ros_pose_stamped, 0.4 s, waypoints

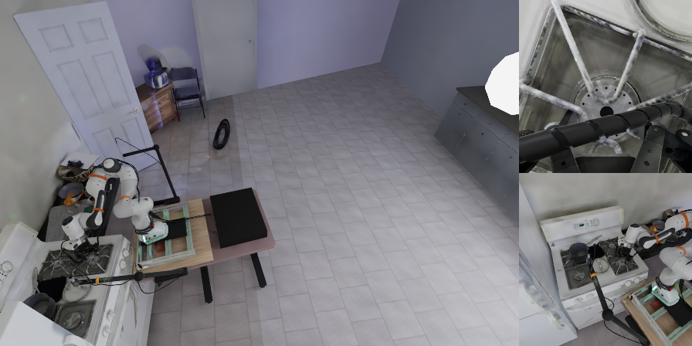R 343 160 28, -6 24 -97, 97 23 -1, 71. Camera -526 1364 1767, -19 -69 -70, -96 26 0
pose: {position: {x: 0.3431, y: 0.1599, z: 0.0281}, orientation: {x: -0.615, y: -0.778, z: -0.075, w: 0.101}}
gripper: {position: 0.0708}

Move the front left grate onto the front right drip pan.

pose: {position: {x: 0.3454, y: 0.1608, z: 0.0233}, orientation: {x: -0.615, y: -0.778, z: -0.079, w: 0.101}}
gripper: {position: 0.0553}
